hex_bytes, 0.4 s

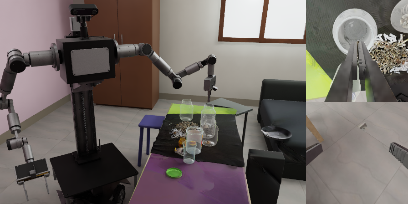R -582 908 1118, 40 64 -66, -86 1 -51, 92. L 405 657 1838, 1 100 0, -45 0 -89, 2. Base. Camera 860, 0 34 94, 100 0 0

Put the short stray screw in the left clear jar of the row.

80080080080080080000086F79DBDB7E18167DEFFF800800800
